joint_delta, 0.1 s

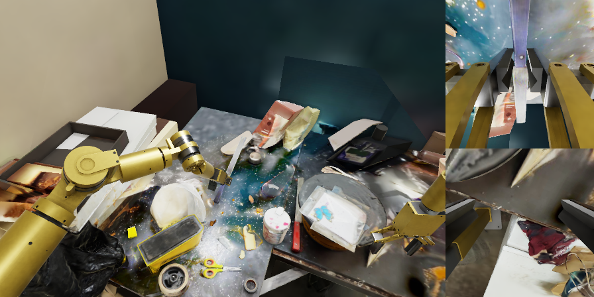R joints -55 33 89 -113 74 135 44, 366 -468 121, -1 1 -100, -1 -100 -1, 91. L joints -13 97 -143 38 -105 -50 -41, 684 40 71, 55 -22 -81, 38 93 0, 17. Camera -28 28 879, 75 2 -66, 3 -100 0

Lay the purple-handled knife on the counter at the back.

L517505504485502507502486
